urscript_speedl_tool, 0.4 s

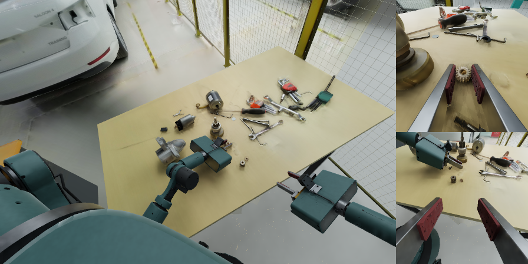R 191 560 189, -52 54 66, 79 0 62, 44. L 24 633 383, 65 47 59, 67 0 -74, 19. Base. Head 29 56. Camera 650, -13 80 58, 99 16 0

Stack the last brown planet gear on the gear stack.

speedl(in_tool([0.000, 0.000, 0.000, 0.00, 0.00, 0.00]), a=5) # right
rq_move(123) # right
speedl(in_tool([0.003, 0.000, -0.003, 0.00, -0.01, 0.00]), a=5) # left
rq_move(218) # left
set_base([0.000, 0.000, 0.000])
set_head([0.00, 0.00])
